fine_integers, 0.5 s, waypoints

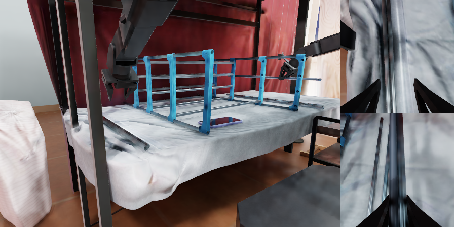R 514 -490 139, 59 6 -80, 11 -99 0, 23. L 488 511 114, 54 -1 -84, -1 -100 1, 50. Camera -186 717 210, 83 -51 -22, -52 -85 -1
51362,-49039,13940,-29475,-1557,-9730,2325,48849,51089,11357,30040,-93,8808,4965

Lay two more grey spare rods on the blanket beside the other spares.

51430,-51075,2832,-29778,-996,-9286,0,48478,52583,6995,30276,610,8582,5033
